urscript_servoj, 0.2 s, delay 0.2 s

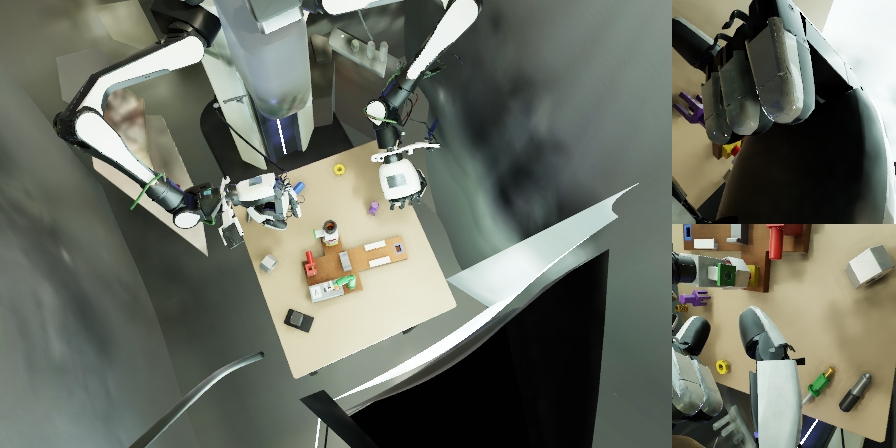R joints -52 -46 51 -44 70 -85, 359 -86 137, 11 51 -86, 11 -86 -50, 25, tips 43 99 65, 46 48 71, 22 75 5, 35 74 -9, 46 75 -28. L joints 49 -54 34 109 55 -40, 354 217 16, -7 -23 -97, 98 -20 -2, 26, tips 39 -100 72, 39 -48 74, 22 -73 14, 36 -74 -2, 51 -73 -16. Camera 766 -135 1452, -26 10 -96, 37 93 0
servoj([-0.9087, -0.8108, 0.8948, -0.7753, 1.2280, -1.4912]) # right
rq_move(188) # right
set_thumb([0.043, 0.099, 0.065]) # right
set_index([0.046, 0.048, 0.071]) # right
set_middle([0.022, 0.075, 0.005]) # right
set_ring([0.035, 0.074, -0.009]) # right
set_little([0.046, 0.075, -0.028]) # right
servoj([0.8505, -0.9406, 0.5948, 1.9000, 0.9676, -0.7065]) # left
rq_move(186) # left
set_thumb([0.039, -0.100, 0.072]) # left
set_index([0.039, -0.048, 0.074]) # left
set_middle([0.022, -0.073, 0.014]) # left
set_ring([0.036, -0.074, -0.002]) # left
set_little([0.051, -0.073, -0.016]) # left

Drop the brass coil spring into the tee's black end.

rq_move(173) # right
set_thumb([0.043, 0.098, 0.065]) # right
servoj([0.8407, -0.9850, 0.5972, 1.8909, 1.0057, -0.6953]) # left
rq_move(170) # left
set_index([0.039, -0.048, 0.073]) # left
